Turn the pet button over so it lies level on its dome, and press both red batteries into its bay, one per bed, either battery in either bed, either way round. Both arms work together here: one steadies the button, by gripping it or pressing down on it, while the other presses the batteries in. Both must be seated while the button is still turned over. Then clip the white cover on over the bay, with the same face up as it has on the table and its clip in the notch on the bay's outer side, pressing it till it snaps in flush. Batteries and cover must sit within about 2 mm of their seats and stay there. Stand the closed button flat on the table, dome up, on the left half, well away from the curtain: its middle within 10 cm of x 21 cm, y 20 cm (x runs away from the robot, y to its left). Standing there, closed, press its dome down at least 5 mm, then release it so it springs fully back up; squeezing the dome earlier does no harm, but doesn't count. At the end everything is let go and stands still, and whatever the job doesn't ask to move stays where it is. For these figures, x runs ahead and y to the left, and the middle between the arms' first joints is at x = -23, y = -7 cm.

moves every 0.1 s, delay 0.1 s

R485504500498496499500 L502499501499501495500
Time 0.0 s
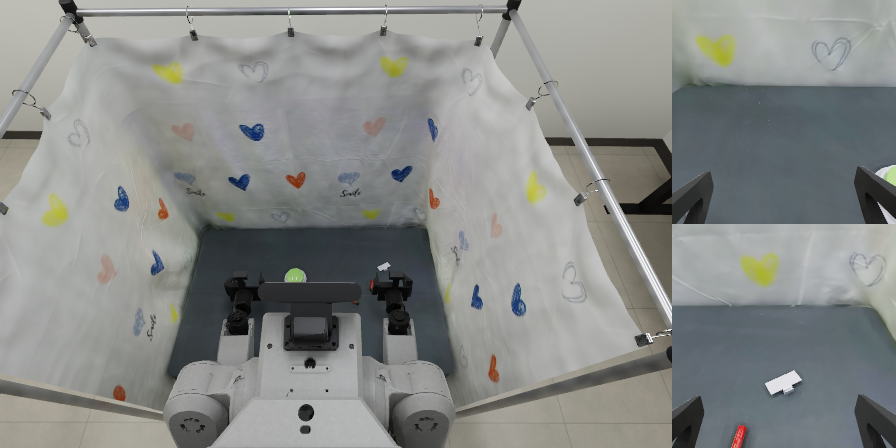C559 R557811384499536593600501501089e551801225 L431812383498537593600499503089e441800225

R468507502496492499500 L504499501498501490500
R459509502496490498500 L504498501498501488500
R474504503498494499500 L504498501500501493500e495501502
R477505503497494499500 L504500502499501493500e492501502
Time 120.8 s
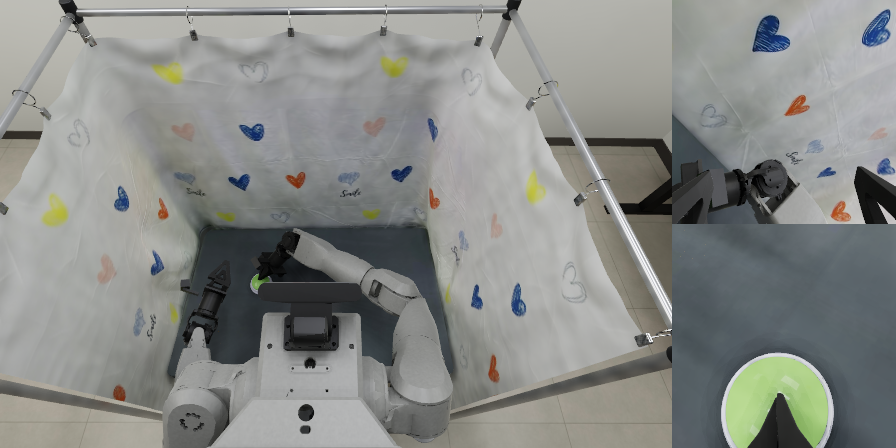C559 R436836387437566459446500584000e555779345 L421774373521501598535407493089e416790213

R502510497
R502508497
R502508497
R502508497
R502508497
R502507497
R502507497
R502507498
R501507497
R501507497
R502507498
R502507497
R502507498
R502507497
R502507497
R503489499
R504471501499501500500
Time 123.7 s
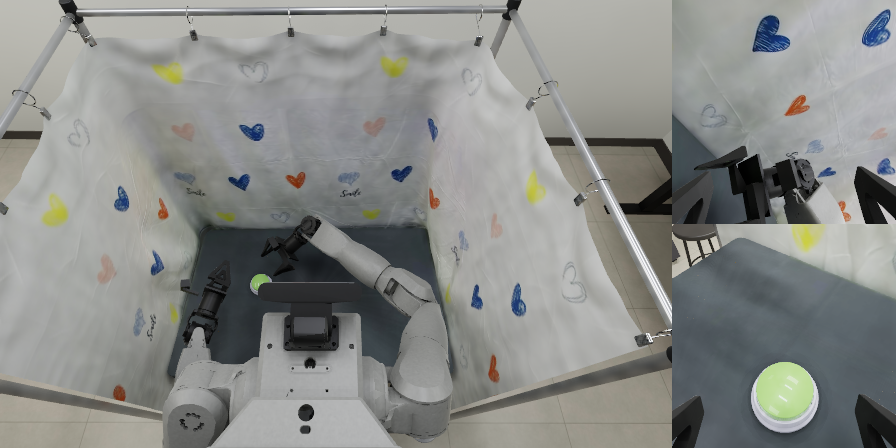C559 R446813391426547452446502584089e566778344 L421774373521501598535407493089e416790213

R500497501
hold
hold
hold
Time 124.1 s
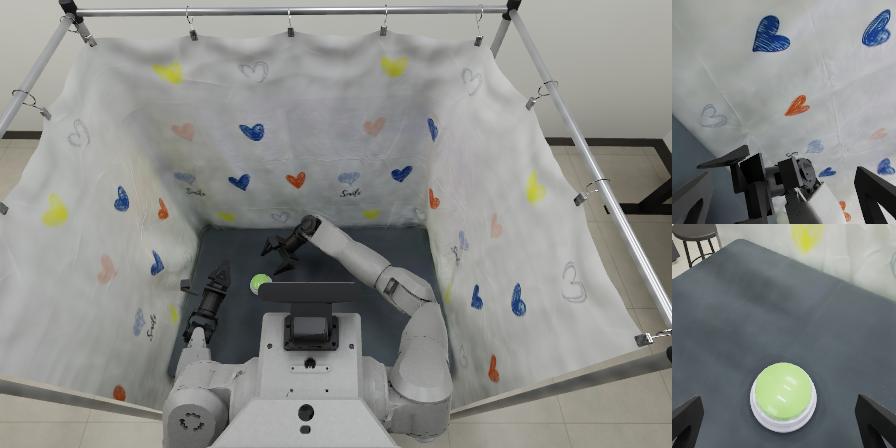C559 R446813391426547452446501584089e566778344 L421774373521501598535407493089e416790213

hold
hold
hold
hold
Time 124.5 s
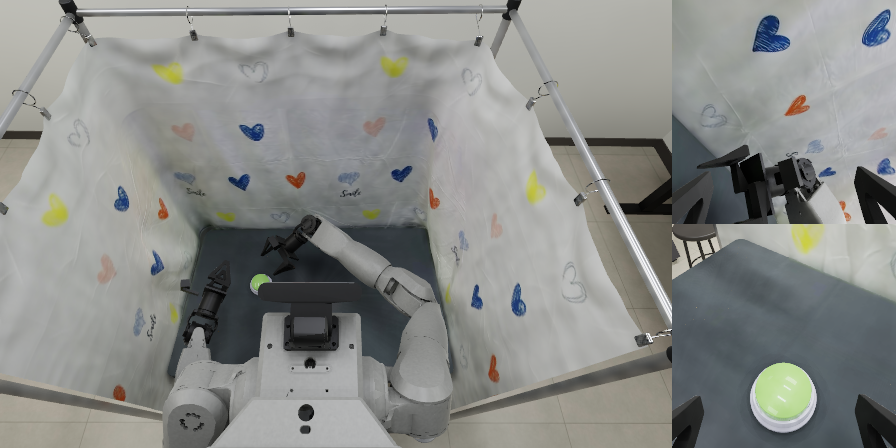C559 R446813391426547451446501584089e566778344 L421774373521501598535407493089e416790213

hold
hold
hold
hold
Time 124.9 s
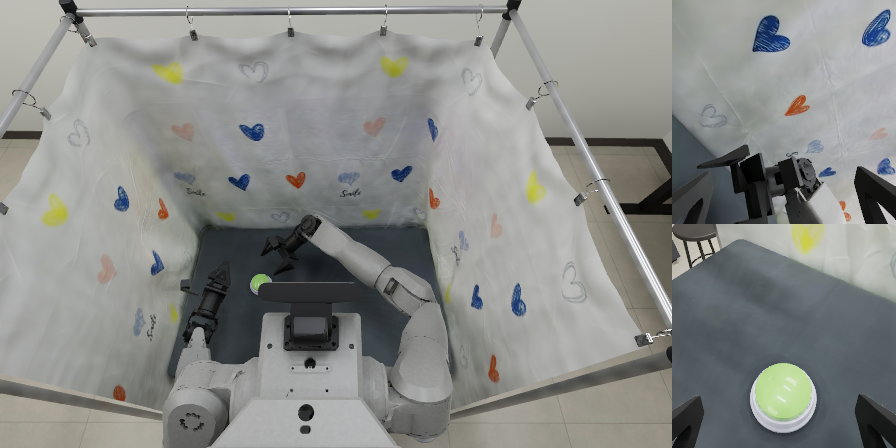C559 R446813391426547451446501584089e565778344 L421774373521501598535407493089e416790213

hold
hold
hold
hold
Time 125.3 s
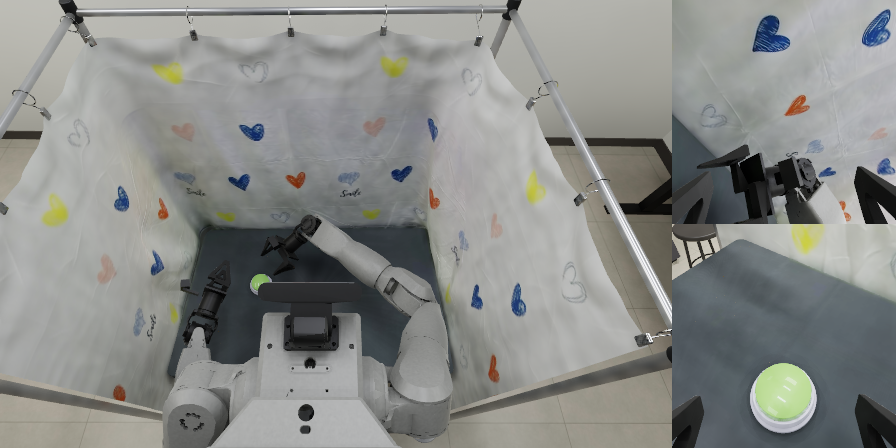C559 R446813391426547451446501584089e565778344 L421774373521501598535407493089e416790213

done
